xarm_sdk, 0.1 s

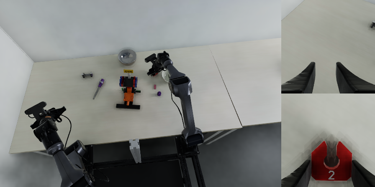R 536 -186 20, 21 14 -97, 53 -85 -1, 54. L 187 413 236, 64 36 -68, 50 -87 0, 29. Camera -156 -33 998, 47 -3 -88, -9 -100 -1
right.set_servo_cartesian([536.3, -185.9, 20.2, -179.7, -14.7, 32.0])
right.set_gripper_position(456)
left.set_servo_cartesian([187.0, 412.8, 236.2, 179.8, -47.4, 29.9])
left.set_gripper_position(246)

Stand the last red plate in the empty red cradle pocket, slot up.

right.set_servo_cartesian([537.3, -187.4, 42.7, -179.9, -15.0, 31.9])
right.set_gripper_position(115)
left.set_servo_cartesian([213.0, 387.6, 239.1, 177.7, -46.1, 23.3])
left.set_gripper_position(242)
